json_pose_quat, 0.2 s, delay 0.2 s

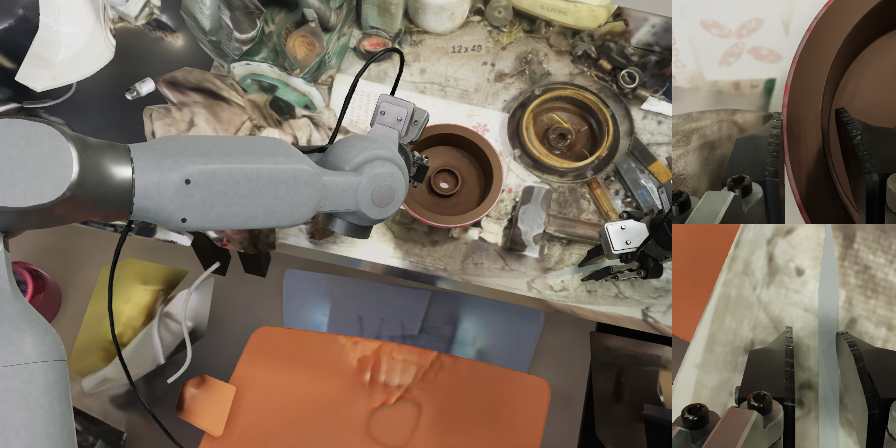R 506 -276 12, -17 39 -90, 92 38 0, 21. L 605 3 49, 50 -11 -86, -20 -98 1, 21. Camera 118 -8 1098, 33 7 -94, 22 -98 0
{"right": {"position": [0.506, -0.276, 0.012], "rotation": [0.183, -0.543, -0.811, -0.120], "gripper": 0.021}, "left": {"position": [0.605, 0.003, 0.049], "rotation": [0.031, 0.960, -0.096, 0.262], "gripper": 0.021}}

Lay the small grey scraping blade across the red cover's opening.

{"right": {"position": [0.508, -0.277, 0.009], "rotation": [0.182, -0.544, -0.810, -0.121]}, "left": {"rotation": [0.031, 0.960, -0.096, 0.261], "gripper": 0.000}}
